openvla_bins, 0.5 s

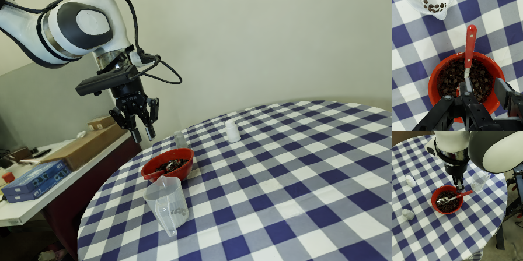R -133 17 624, 26 93 26, -94 18 31, 36. Camera 326, -31 -90 -31

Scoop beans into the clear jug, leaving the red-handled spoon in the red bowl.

128 129 128 128 129 128 105
